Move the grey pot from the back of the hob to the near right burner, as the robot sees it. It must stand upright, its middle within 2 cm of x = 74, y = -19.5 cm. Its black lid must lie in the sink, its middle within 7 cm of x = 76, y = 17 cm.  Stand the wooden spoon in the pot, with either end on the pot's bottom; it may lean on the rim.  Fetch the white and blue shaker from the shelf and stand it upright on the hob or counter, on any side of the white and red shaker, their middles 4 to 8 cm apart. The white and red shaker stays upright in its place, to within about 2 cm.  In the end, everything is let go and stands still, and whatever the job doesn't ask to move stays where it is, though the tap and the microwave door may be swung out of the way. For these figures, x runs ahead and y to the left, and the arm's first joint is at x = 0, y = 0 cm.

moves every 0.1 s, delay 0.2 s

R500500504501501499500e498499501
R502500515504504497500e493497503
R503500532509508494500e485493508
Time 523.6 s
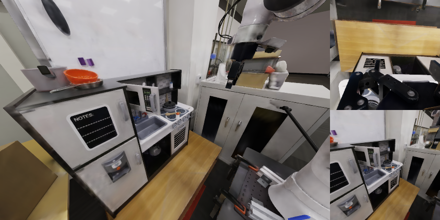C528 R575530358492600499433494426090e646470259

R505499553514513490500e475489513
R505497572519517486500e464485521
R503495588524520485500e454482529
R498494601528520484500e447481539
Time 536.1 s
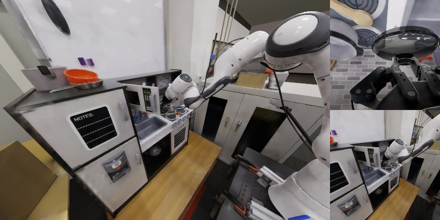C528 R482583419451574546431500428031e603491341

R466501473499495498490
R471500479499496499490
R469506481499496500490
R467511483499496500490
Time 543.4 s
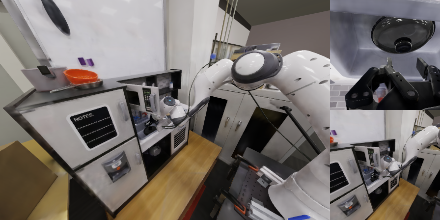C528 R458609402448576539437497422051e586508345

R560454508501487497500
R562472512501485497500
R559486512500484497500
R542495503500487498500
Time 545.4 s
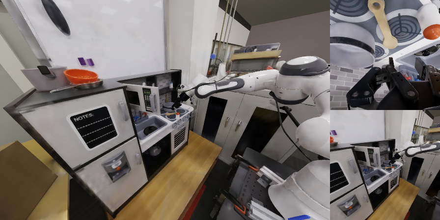C528 R512592430433574504493499400046e647526357

R517494512501486503500
R514492509501488503500
R511491506501491502500
R510491505501492501495e499498500
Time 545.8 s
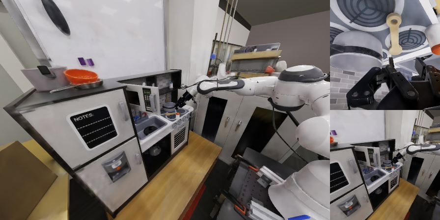C528 R519594436431572495506499400046e650535357

R510491504501492501495e498495500
R511491505501492501500
R511492506501493500500
R511493506501493500500
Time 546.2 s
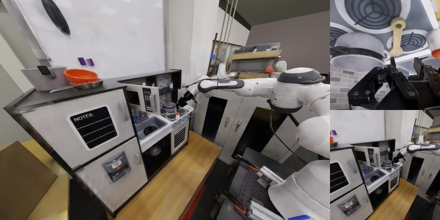C528 R521594437430571492511499401041e650537357

R509492504501494500500
R506492503501495500500
R503491501501495500500e496492500
R501490500501496500500e496491500
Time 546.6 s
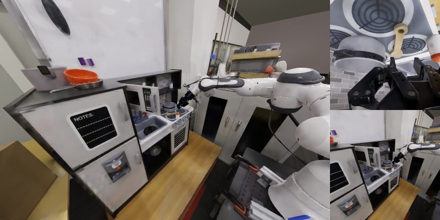C528 R524594439430571490514499401041e650537357

R502491500501496500500
R503492500501496499500
R504492500501497499500
R504492500501497498500
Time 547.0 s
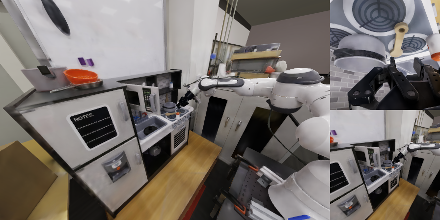C528 R523594439429570489515499401041e649537358

R504493500501497498500
R504493500501497498500
R504493500501497498500
R505493500501497498500
R505493501501497498500
R505493501501497498500
R504493500501497498500
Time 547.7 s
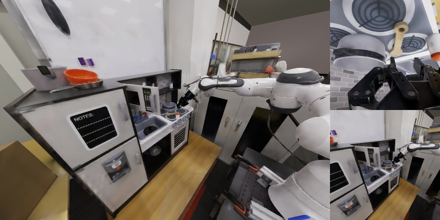C528 R523594439429570488515499401041e649537358

R504493500501497498500
R503493500501498498500
R504493500502498498500
R504493500502498498500
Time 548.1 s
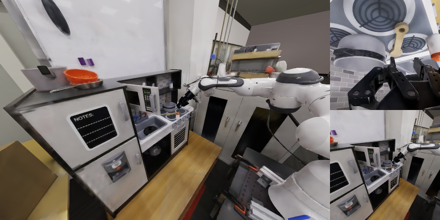C528 R523594439429570488516499401041e649537358

R504493500502498498500
R504493500502498499500
R504493500502498499500
R504493500501498498500
R504493500
R504493500
R504493500
R501503499
R498513499
R495524498
R494530499
R494526501
R493522503
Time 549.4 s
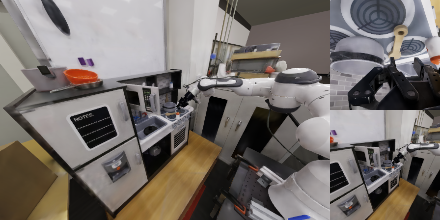C528 R523597438431571486518498402041e648537358

R493518503502501502500e495503502
R493517504502501503500e495502502
R493513503502501502500
R495512503
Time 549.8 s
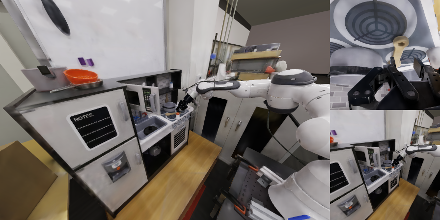C528 R522604437431571486518498402041e646538359

R496509502
R496509502
R496510502
R496510502
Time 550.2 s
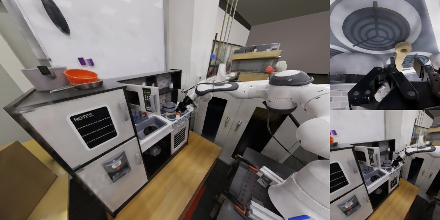C528 R521607437431571486518498402041e645539359

R496508502
R496505502e497497501
R496503502e498497500
R497503502
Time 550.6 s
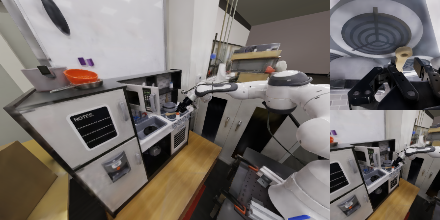C528 R521609437431572486518498402041e644539360

R498503501
R498502501
R498502501
R498502501
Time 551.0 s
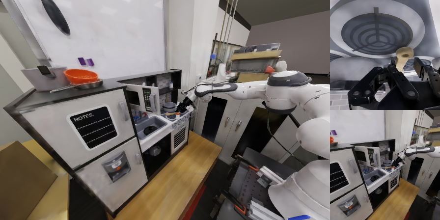C528 R520609438431571486518498402041e644539360

R498502501
R498502501
R499502500
hold
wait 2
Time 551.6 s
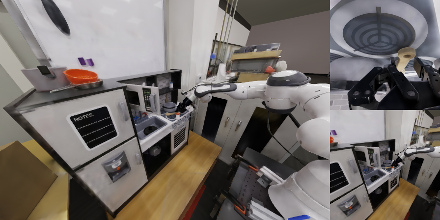C528 R520609438430571488517500401041e643539360

R500500498
R500500498
R500500497
R500500497
R500500497
R500500497
R500500497
R500500497
R500500498
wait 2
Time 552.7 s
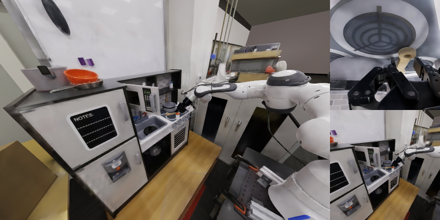C528 R520609438431571488517500402041e643538360

hold
R501500499500500501460
R501500499500500501460
R501500499500500500463
R502501499500500500472
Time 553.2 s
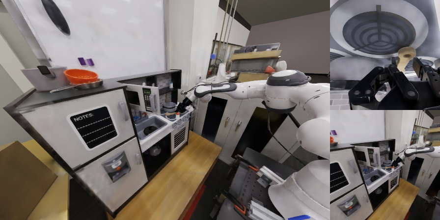C528 R519609438430571488517500401028e643538360

R502501499500500500481
R502501499500500500481
R502501499500500500481
R502501499
R502501499
R502501499
R502501499
R501486499
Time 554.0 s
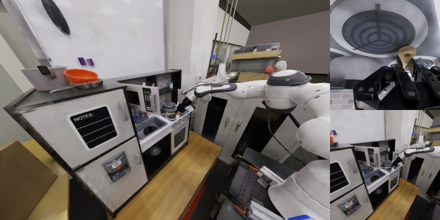C528 R519609438430571488517500401020e643538360

R501471500
R500447501
R499427500499502500490
R499434505498510498490
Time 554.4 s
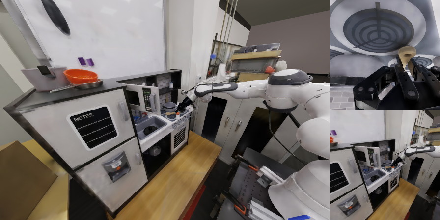C528 R520606438430571489517501401020e644536359

R500449509497518495490
R500472513496523494490
R498486517497527495490
R498495520498528495490
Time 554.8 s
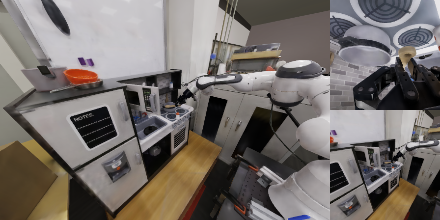C528 R519588441430571497505501400020e645527357

R497498522498529494490
R495496522499529493490
R494493523499529493490
R493492520498526488490
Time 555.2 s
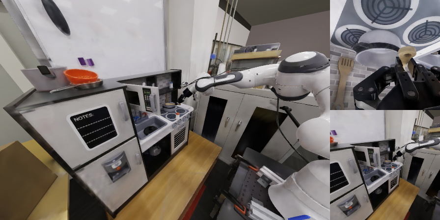C528 R520589447434574513478498402020e642518356

R492493517496523484490
R491495513494517480490
R490496512492513477490
R490497510491509478490
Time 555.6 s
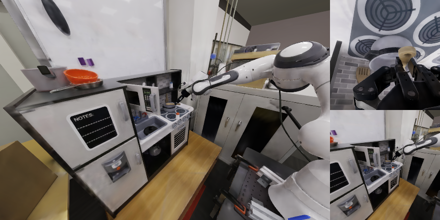C528 R520591451448582523457498410020e632509354

R490499509491508480490
R489502507491506484490
R490506505492505487490
R490510503493504491490
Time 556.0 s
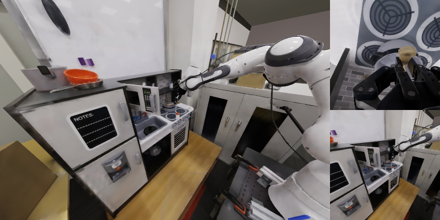C528 R520590453468593519451501413019e620506353

R489513501494504494490
R488517500494503496490
R488519499494503497490
R488519499495502497490
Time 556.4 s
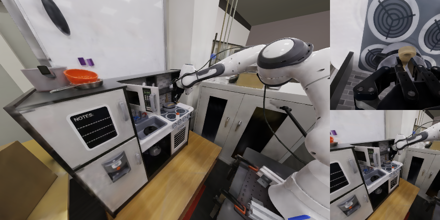C528 R520590454476595517450503414019e614506353

R487516498495502498490
R487513498496502499490
R487510498496502499490
R488510498497502499490
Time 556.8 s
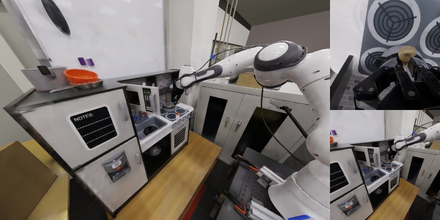C528 R520592454478596516449503414019e612508354

R488510497497502499490
R488510497497502500490
R489510497497502500490
R489510497497502500490
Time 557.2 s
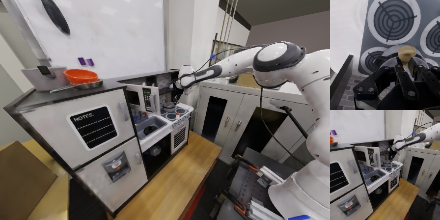C528 R520592454478596516449503414019e611509354

R489510497497502500490
R488510497497502500490
R488510497497502500490
R489509497497501500490
R491508498497501499490
R492506498
R492506498
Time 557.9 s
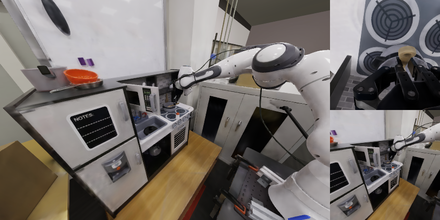C528 R519593454478596515449502414019e611509354

R492506498
R492506498
R493507498
R493507498
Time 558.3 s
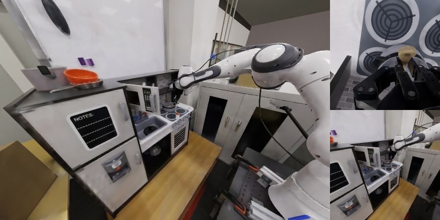C528 R519593454478597515449502414019e610510355

R493507498
R493506498
R493506498
R493505498
R494504499
R496502500
hold
